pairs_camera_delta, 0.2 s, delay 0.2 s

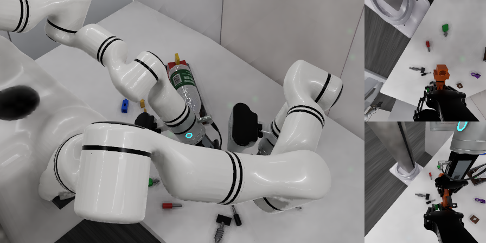R 135 142 1078, -26 61 75, 10 -75 65, 21. L 92 111 1106, 50 60 62, 10 -75 65, 19. Camera 1012, 0 -66 -75

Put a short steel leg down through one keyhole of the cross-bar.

R: position x=+4 y=-11 z=-12 grip=-6 | L: position x=+0 y=-1 z=+1 rotation rx=+0.1 ry=-0.1 rz=+0.1 grip=-19
